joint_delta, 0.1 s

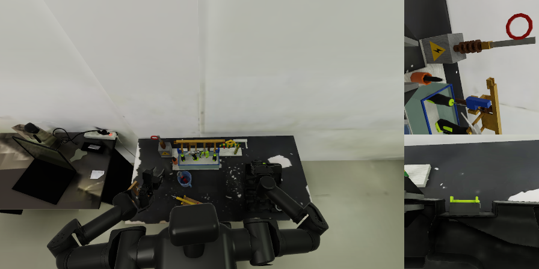R joints 0 -64 26 -116 -153 -38 -43, 428 -391 101, 51 -3 -86, -86 4 -51, 7. L joints 8 75 -29 -137 65 9 37, 393 208 201, 83 -26 -50, -30 -95 0, 45. Camera 44 -28 1300, 46 -3 -89, -6 -100 0

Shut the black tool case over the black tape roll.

R644455418416475469640493 L500500500500500500500501
